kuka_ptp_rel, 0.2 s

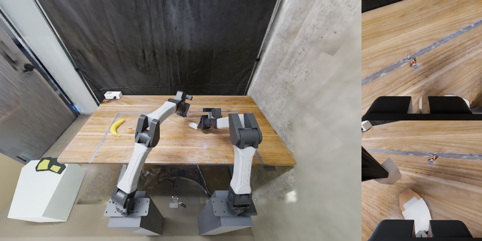R joints 3 122 73 8 -32 0, 495 -135 13, 61 57 -56, 44 -82 -35, 0. L joints -26 145 134 -35 4 2, 559 -31 69, 59 -36 -72, -50 -87 3, 0. Camera -120 0 700, 71 0 -70, 0 -100 0

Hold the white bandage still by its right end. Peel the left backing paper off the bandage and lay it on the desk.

R: PTP_REL {A1 -0.02, A2 -0.43, A3 0.20, A4 0.13, A5 -0.19, A6 0.21}
L: PTP_REL {A1 2.05, A2 -1.07, A3 -1.60, A4 -0.10, A5 -0.24, A6 0.22}
